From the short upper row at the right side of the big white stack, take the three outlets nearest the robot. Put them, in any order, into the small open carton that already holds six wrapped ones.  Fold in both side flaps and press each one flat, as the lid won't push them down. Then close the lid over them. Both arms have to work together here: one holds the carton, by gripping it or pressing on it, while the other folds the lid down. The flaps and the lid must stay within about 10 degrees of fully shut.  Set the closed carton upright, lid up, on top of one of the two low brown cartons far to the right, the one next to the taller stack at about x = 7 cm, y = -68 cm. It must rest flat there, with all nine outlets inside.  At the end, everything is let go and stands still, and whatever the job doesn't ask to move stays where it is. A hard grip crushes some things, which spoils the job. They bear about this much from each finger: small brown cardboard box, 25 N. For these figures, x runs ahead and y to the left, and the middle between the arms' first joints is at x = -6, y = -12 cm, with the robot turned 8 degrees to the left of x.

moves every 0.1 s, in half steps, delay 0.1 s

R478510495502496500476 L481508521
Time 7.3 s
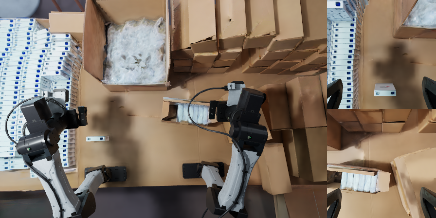C583 R560703277496589546600503503098 L415702269499589546600498506098

R455522490504492500476 L462516544
R439526487508490500488 L449520561
R437516485514492499476 L444518573
R441508489518494499476 L446506577510506502500
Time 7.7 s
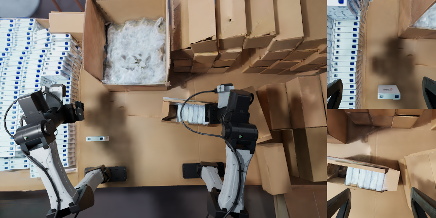C583 R550709275491589544599504512064 L408708276498591541600498508098

R446510493516496499487 L448498575512506501500
R446514495516498499476 L446500577512506501500
R446514497516498499476 L446502577510506500500
R448514497516498499488 L448506575510506500500
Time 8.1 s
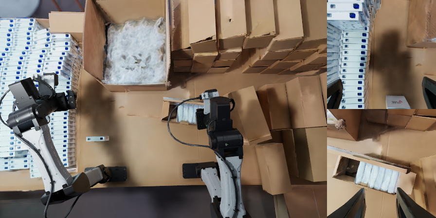C583 R538715272487588546598503521028 L398711288498591542600499508098

R448510497518498501479 L448506575510506500500
R446512497518500501479 L446508573510506500500
R448512499518500501490 L446506573510506500500
R468500506516504501500 L446514573510506502500
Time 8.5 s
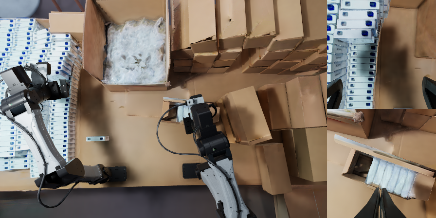C583 R528720269485587548596502528004 L390714297498590543600499508098

R493488510514510501500 L449520569512506503500
R507480512512510501500 L453522564514506503500
R506482508510508502500 L464512550514506503500
R504484506510506502500 L468508546516506503500
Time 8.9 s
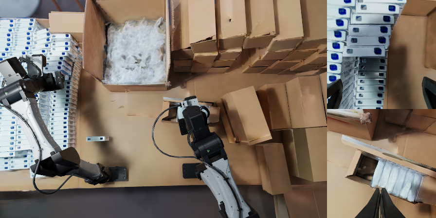C583 R526720270485586550596501526003 L383720305497590544600500508098

R504484506510506502500 L474506541518506505500
R504486504508504502500 L476512539516506505500
R502492502 L478522533514506503500
L481522529512504501500
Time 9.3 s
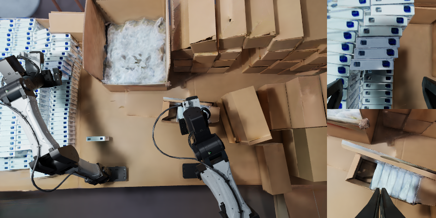C583 R527718270486583553597501524003 L380722310494586550600503507098

L481518525510504502500
L485514525510504502500
L485514523510504502500
L487522521508504500500
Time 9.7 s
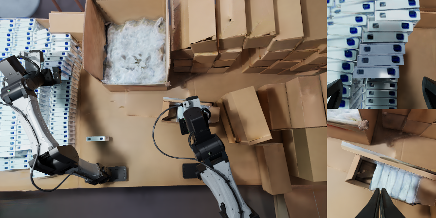C583 R527718270486583554597501524003 L379723312493584553600504507098

L487520519506504500500
L489512517506504500500
L493510512504504500500
L494512508
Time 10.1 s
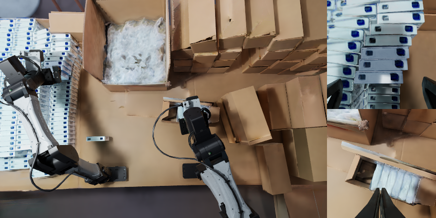C583 R527718270486583554597501524003 L378724313492583555600505507098

L496512506
L496512506
L496512506
L496512504
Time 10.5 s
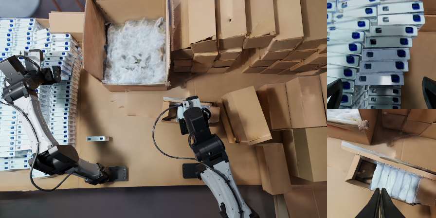C583 R527718270486583554597501524003 L377724314492583555600505506098

L498510502
L500504502
hold
hold
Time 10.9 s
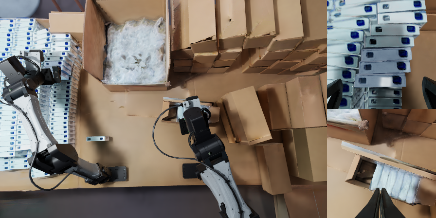C583 R527718270486583554597501524003 L377725314493583555600504505098

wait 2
L498502496
L494506492500500498500
L494510490498498498500
L494508490
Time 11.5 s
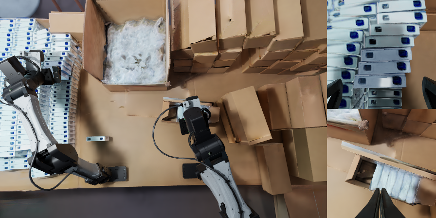C583 R527718270486583554597501524003 L376726314494583555600504505098

L498504494
hold
hold
hold
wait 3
